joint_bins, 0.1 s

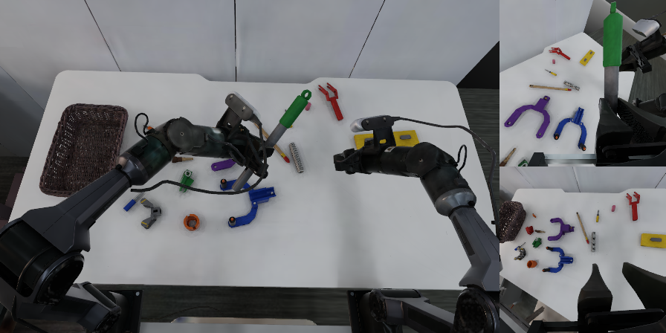R joints -1 77 -52 29 43 -33, 324 -238 220, 44 36 -82, 31 -92 -23, 45. L joints -35 95 -73 -50 39 44, 314 -36 285, 25 -75 -62, -78 -53 33, 20. Camera -9 15 903, 41 -3 -91, -1 -100 3

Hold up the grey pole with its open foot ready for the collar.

134 128 123 139 132 138 118 128 128 128 128 128 128 0
